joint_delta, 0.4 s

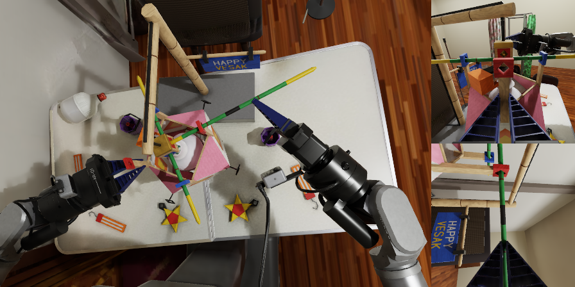R joints 5 -55 2 -114 16 -32 -116, 416 -186 418, 62 77 15, -16 -6 99, 8. L joints 11 60 -10 -130 -37 -28 7, 303 76 366, 42 -91 0, -91 -42 -1, 14. Camera 284 -201 903, 11 19 -98, 0 -98 -19

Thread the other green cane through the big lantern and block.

R506508511477507519495497 L500500500500500500500486
